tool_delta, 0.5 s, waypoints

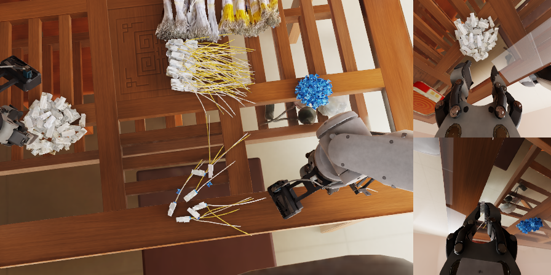R 228 943 200, 0 100 0, -47 0 88, 9. L -358 846 271, 12 98 17, 83 0 -55, 40. Camera 979, 0 96 29, 100 0 0

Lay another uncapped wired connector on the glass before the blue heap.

R496495518501500498491 L500500500500500500501
